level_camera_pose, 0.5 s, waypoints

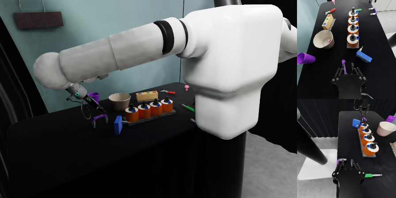R 248 441 977, -67 61 -42, -53 -1 84, 31. L -232 431 895, 46 78 43, 55 13 -83, 30. Camera 525, 0 39 92, 100 1 0
R562610494433561458447499584031 L442608474546578543555513417030

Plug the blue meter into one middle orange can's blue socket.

R562610494433561458447499584032 L459606472517597516514514402027
